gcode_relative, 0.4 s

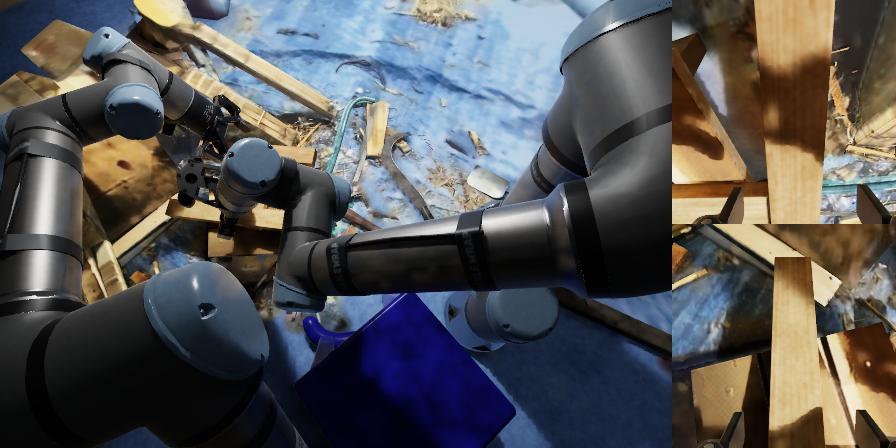R 520 18 150, 40 23 -89, 68 -72 12, 77. L 648 -97 153, -25 -39 -88, 68 -73 13, 77. Camera 144 -11 783, 30 -21 -93, -60 -80 -2

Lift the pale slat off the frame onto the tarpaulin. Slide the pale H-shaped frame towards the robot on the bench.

T1 G91 G1 X3.3 Y1.2 Z-20.4 A0.0 B0.0 C0.0 S77.6
T2 G91 G1 X-0.9 Y-3.5 Z-19.8 A0.0 B0.0 C0.0 S77.2
